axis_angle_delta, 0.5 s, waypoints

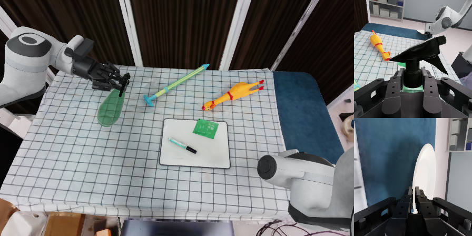R 352 -517 55, 2 -81 -59, 1 -59 81, 4. L 606 209 265, -16 -89 -42, -97 7 22, 28. Camera 183 -8 792, 49 3 -87, 6 -100 0

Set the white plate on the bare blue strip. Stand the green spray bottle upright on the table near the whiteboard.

right position: 1.2 -0.5 -1.8; rotation: -0.64 0.15 0.75 2.1; gripper: 0.0
left position: -5.9 4.1 0.7; rotation: -0.95 -0.32 -0.01 30.9; gripper: 0.0
